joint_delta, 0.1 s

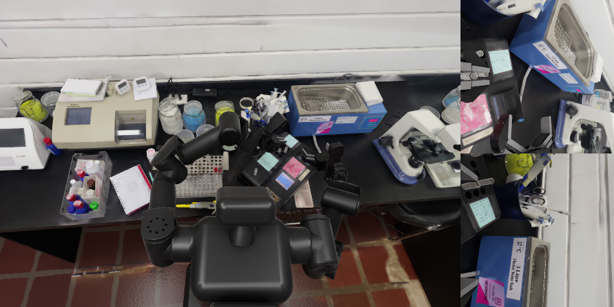R joints 0 -12 -27 -146 -4 69 40, 457 -325 189, 92 26 -27, 28 -96 1, 107. L joints -73 10 -57 -98 93 65 34, 455 -185 219, 40 -68 -61, -86 -51 0, 10. Camera -180 44 1131, 53 -1 -85, 1 -100 2

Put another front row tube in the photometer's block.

L492478492525490495496490
